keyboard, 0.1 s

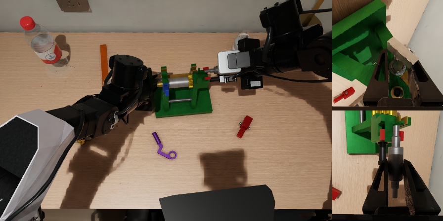R 140 515 310, -54 79 30, -9 -41 91, 18. L -30 598 322, 38 66 65, -8 -68 73, 22. Camera 683, 0 93 37, 100 0 0

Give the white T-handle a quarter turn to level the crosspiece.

R> x18 L> i2
